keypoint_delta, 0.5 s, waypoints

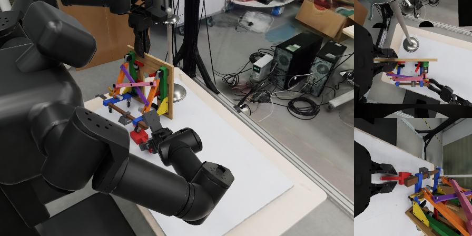R -123 954 835, -42 70 57, 81 0 59, 26. L -141 704 1107, -2 100 -3, -62 -3 -78, 11. Camera 977, 0 70 72, 100 0 0

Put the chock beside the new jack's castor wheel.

R530438488514499512484499490 L500500500507500509493500491
